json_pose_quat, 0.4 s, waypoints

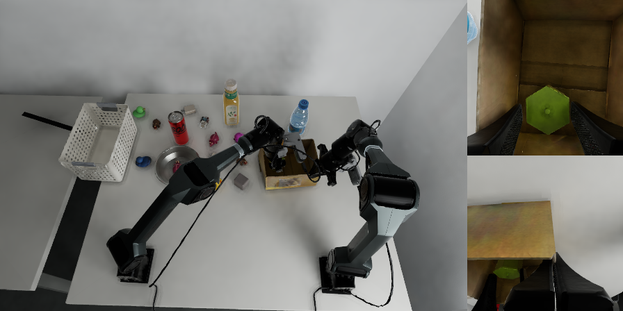R 287 -244 92, -7 42 -90, -99 -12 3, 3. L 360 -128 62, 16 -24 -96, -97 -23 -10, 61. Camera -167 -8 939, 52 3 -85, 5 -100 -1
{"right": {"position": [0.287, -0.244, 0.092], "rotation": [0.137, -0.727, 0.650, 0.173], "gripper": 0.003}, "left": {"position": [0.360, -0.128, 0.062], "rotation": [0.046, 0.773, -0.618, 0.138], "gripper": 0.061}}

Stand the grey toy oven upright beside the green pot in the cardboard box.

{"right": {"rotation": [0.135, -0.728, 0.648, 0.180], "gripper": 0.000}, "left": {"position": [0.358, -0.123, 0.088], "rotation": [0.051, 0.794, -0.579, 0.178]}}
